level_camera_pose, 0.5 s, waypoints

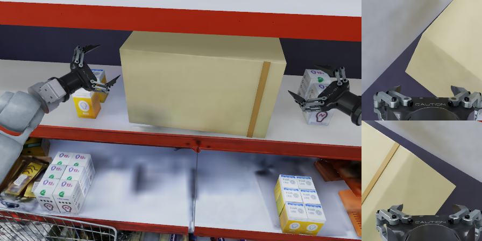R 339 382 657, -48 5 88, 71 -57 41, 100. L -202 381 745, 58 -5 81, 53 79 -32, 101. Camera 913, 1 63 77, 100 -2 0
R585596414452505588571443541100 L449595436558495581553579468101

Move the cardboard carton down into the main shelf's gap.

R580598427446503584533409525101 L458599449563503578515598485101
